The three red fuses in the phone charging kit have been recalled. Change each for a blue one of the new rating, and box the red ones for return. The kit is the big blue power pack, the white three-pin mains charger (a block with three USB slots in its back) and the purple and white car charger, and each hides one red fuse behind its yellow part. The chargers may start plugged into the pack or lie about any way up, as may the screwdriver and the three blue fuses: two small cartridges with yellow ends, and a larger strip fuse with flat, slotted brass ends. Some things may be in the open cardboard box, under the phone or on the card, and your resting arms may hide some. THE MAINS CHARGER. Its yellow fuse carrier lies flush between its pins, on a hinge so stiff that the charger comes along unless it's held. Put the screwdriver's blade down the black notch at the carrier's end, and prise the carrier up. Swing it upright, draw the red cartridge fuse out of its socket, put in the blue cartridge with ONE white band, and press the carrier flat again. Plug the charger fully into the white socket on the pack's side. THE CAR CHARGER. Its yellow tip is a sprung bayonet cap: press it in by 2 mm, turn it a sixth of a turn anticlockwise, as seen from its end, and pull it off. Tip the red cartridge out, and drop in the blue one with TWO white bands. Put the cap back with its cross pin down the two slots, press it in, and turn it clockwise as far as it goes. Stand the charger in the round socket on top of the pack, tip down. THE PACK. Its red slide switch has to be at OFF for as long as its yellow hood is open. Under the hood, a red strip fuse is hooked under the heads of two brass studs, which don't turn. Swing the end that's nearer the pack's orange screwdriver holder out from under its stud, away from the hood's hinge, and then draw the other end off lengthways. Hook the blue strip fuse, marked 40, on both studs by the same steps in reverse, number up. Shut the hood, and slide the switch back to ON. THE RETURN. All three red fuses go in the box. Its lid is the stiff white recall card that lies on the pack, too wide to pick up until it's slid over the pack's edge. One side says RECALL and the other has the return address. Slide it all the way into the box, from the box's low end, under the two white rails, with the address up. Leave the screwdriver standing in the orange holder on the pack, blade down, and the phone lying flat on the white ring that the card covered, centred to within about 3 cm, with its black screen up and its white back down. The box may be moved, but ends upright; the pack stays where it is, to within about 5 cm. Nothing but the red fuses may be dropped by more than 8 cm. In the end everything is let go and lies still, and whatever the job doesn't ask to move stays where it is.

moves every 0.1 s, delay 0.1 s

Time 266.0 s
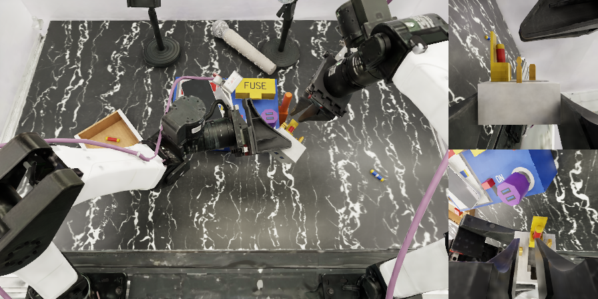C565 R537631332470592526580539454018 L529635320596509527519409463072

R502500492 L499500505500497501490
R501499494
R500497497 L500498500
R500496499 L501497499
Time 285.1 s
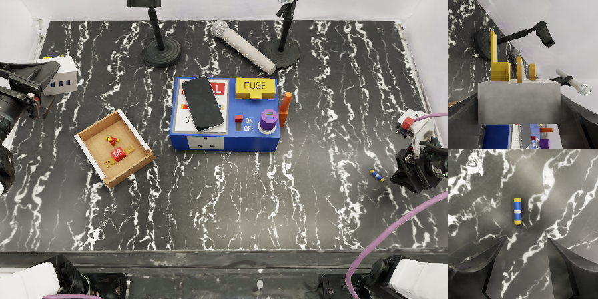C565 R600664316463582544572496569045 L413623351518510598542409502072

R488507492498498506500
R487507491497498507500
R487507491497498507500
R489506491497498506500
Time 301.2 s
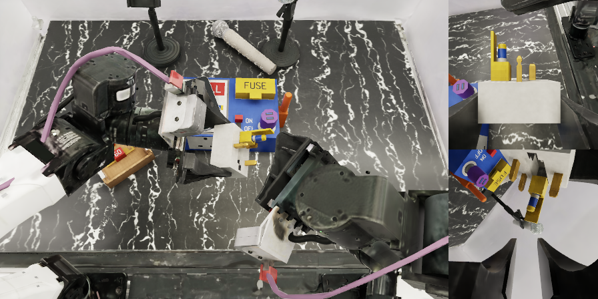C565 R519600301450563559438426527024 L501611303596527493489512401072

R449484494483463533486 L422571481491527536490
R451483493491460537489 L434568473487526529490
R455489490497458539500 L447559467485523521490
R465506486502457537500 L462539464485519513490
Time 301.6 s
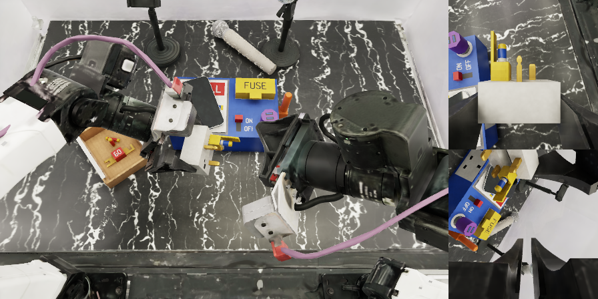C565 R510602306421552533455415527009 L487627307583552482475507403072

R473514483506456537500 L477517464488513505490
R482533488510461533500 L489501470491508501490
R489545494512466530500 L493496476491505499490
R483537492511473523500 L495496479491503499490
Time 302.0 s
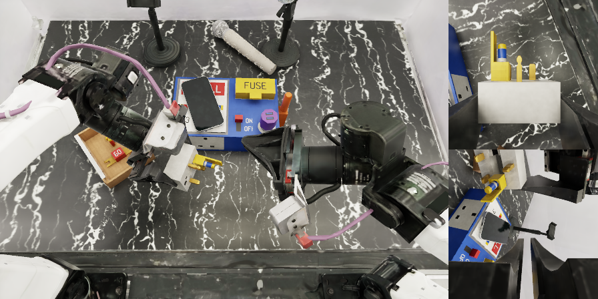C565 R508621307404527507475405520009 L482632303578556473465503406072

R476522488510477518500 L495496480490502499490
R476500486509483514500 L496497481489501500490
R480488486508487511500 L496497483490500500490
R488487489505491507500 L498496486491499499490
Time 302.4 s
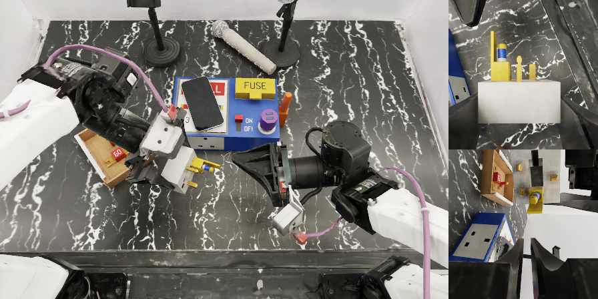C565 R503631306401515493484402512009 L481632301577556470463501407072

R493492492501494504500 L499496490493499499490
R496498493498496501500 L500497493495499499490
R497500493497497500500 L501498495497500499490
R497503493496497499500 L501500498
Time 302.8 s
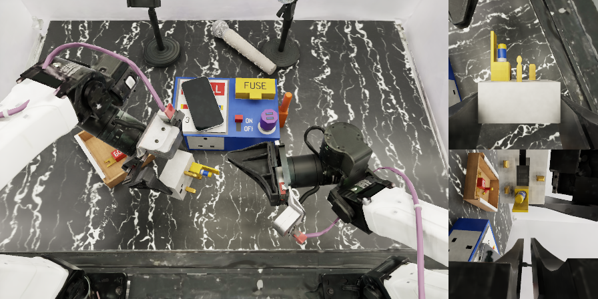C565 R502629305401511492488401506009 L481631298578554467463497407072

R497504493495497499500 L500500499
R497504494496497499500
R498504496496498499500
R499503498497499499500
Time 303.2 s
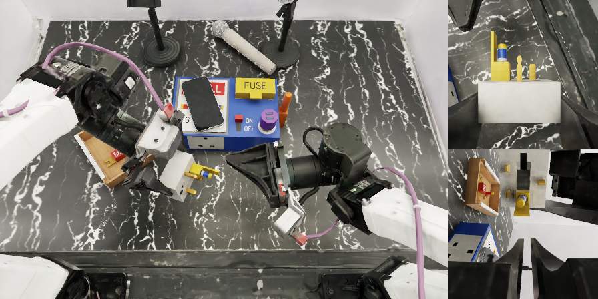C565 R501629304401511489488401508009 L481631298578553467463496407072

R500503500
R500502500
hold
hold
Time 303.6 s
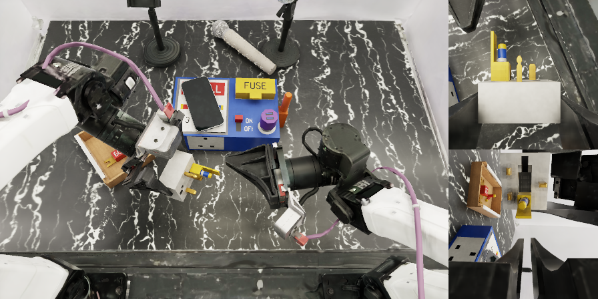C565 R501629304401511488487401510009 L481631298578553467463496407072

hold
hold
hold
hold
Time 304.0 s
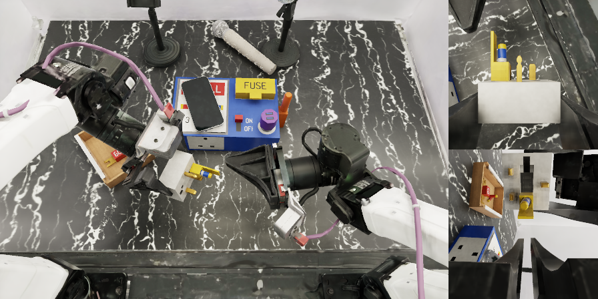C565 R501630304401512488487401511009 L481631298578553467463496407072

hold
R493500500502502501500
R487500498503503501500
R482501498503502501500
R483500500503503501500
R490497505503505502500
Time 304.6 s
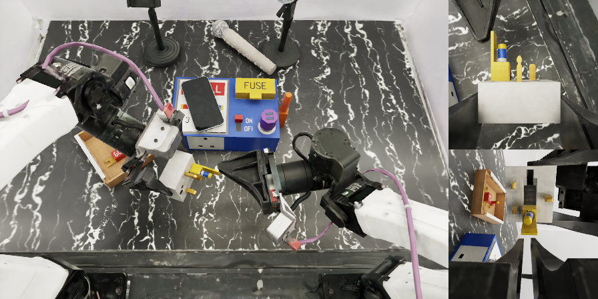C565 R496632301402513486485402511009 L481631298578553467463496407072

R495494507503507502500
R496490501504508503500
R496491495504509502500
R496491491504510502500
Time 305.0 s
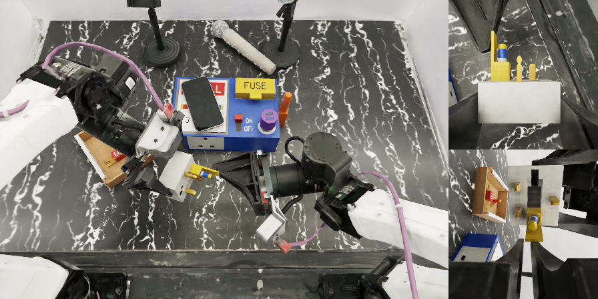C565 R495633301401514491485402512009 L481631297578553466463494407072

R497490490504509503500 L501501502
R496490492504509503500 L501501503
R496491494504509502500 L501501503
R495491494504509503500 L501501503
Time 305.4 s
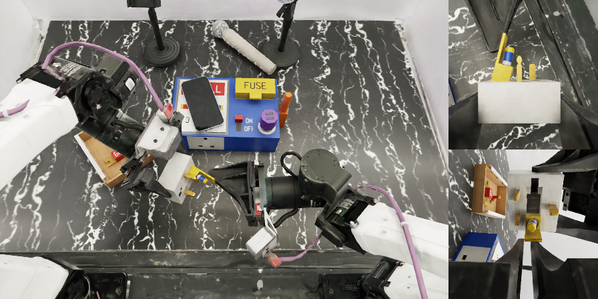C565 R493632297401515499485402511009 L481631297578553466463494407072

R495491495504510503500 L501501503
R495492496503510503500 L501501502
R493492496503509503500 L501501502
R492491496503509503500 L501501502
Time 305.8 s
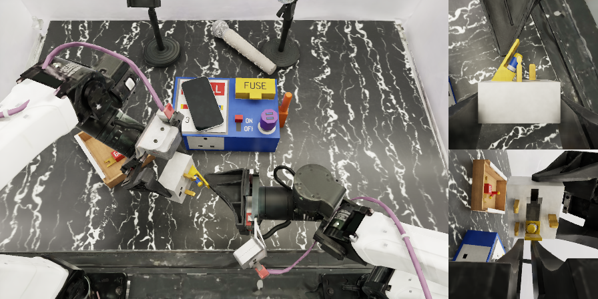C565 R490633296402516507485402510009 L481631297578553466463495407072

R492489496503509504500
R491489496503508504491
R490489496503508504491
R489490497503508504500
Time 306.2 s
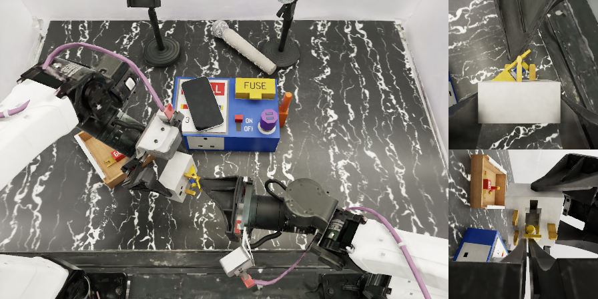C565 R488633294403516515485402510000 L481631298578553467463496407072

R488490498503508504500
R487488500503508504500
R487484503503508506500 L500499498
R486482504503508506500 L500498496
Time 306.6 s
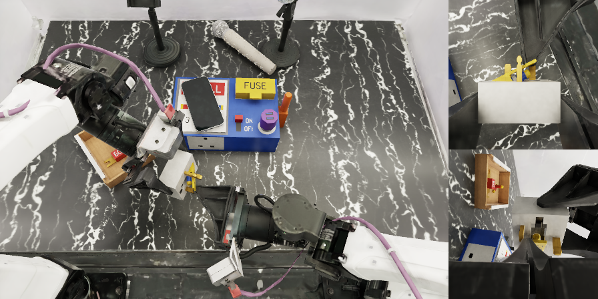C565 R486635292404519521483402510000 L481632299577555468464497407072

R483481501503506506500 L501497495497500499490
R482481501502504506500 L503496495497500498490
R482480501502501507500 L504495495497500497490
R483479502502500508500 L506494495498501496490
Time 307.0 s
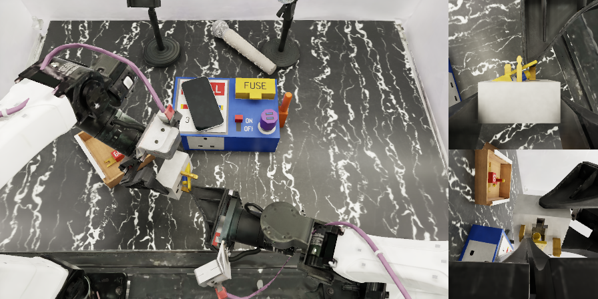C565 R483637293406521527481402509000 L479633299575558469465496406072

R483478502502499508500 L508492495497501495490
R484477501502499508500 L510491494497501494490
R486477500502498508500 L511490493497501493490
R487475500502498509500 L512489493496501492490
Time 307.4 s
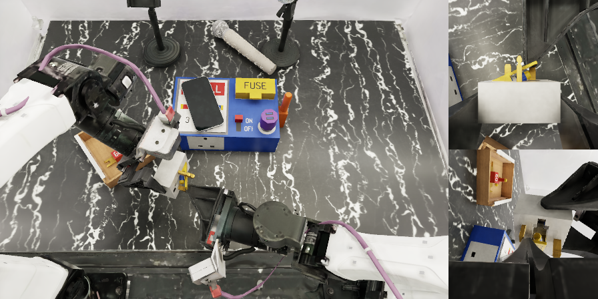C565 R482638293406522528480402510000 L477634300574560470466496406072

R488475499502498509500 L513489492496501491490
R488475499502498509500 L513489492496501491490
R488475499502498509500 L513488492496502491490
R488474499502498509500 L513488492496502491490
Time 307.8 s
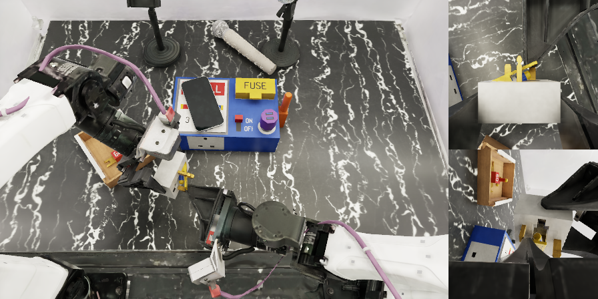C565 R482638293406522528480403510000 L477634300574560470466496406072

R488474499502498509500 L513488492496501491490
R488474499502498509500 L513488492496501491490
R488474499502498509500 L513488492496501491490
R488474499502498509500 L513488492496502491490
R488473499502498509500 L513488492496502491490
R500476495501498508500 L513487492496501491490
R513478492501498507500 L513487492496501491490
R521476489501498508500 L513487492496501491490
R528477486502498508500 L511489493497502493490
R522483490501499506500 L505495495498501497490
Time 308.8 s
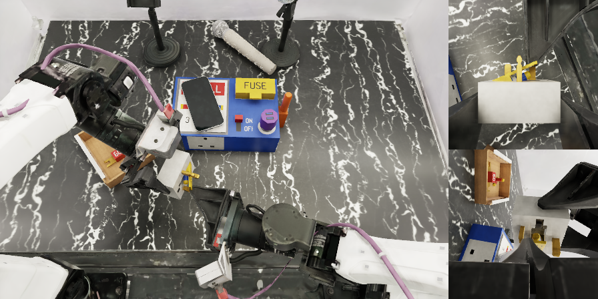C565 R486634291405518526484402509000 L481631299579553468464497407072

R516489494501500504500 L499499498
R508493498 L497501499
R505497499 L496501499500499503490
R503496500 L496502500500499503490
